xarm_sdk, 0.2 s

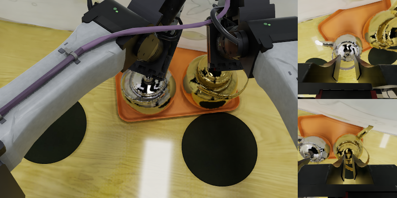R 422 -137 141, 52 9 -85, 17 -99 0, 18. L 395 5 134, 43 -13 -89, -30 -96 0, 39. Camera 100 -23 699, 37 4 -93, 10 -100 0
right.set_servo_cartesian([421.9, -137.0, 141.4, -179.9, -31.6, 9.7])
right.set_gripper_position(176)
left.set_servo_cartesian([394.8, 4.9, 134.4, -179.9, -27.0, -17.3])
left.set_gripper_position(381)

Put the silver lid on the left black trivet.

right.set_servo_cartesian([421.7, -137.1, 141.2, -180.0, -31.6, 9.7])
right.set_gripper_position(0)
left.set_servo_cartesian([394.7, 5.0, 134.4, -180.0, -27.1, -17.3])
left.set_gripper_position(411)
